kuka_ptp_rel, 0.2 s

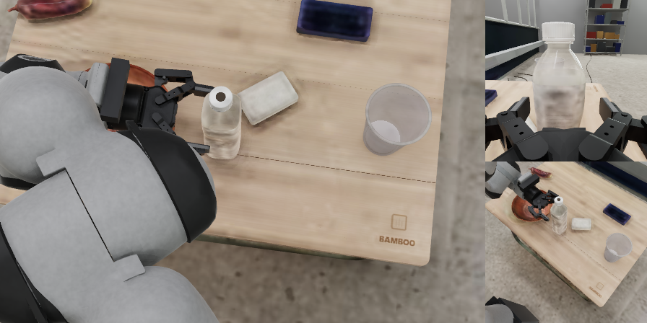R joints 31 44 9 -103 -56 72 111, 470 112 131, 0 -99 -12, -100 0 1, 85. Camera 158 17 1047, 27 4 -96, 14 -99 0

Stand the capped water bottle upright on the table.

PTP_REL {A1 1.68, A2 1.15, A3 0.21, A4 3.15, A5 0.86, A6 -2.05, A7 -0.88}
GRIP(84.5)
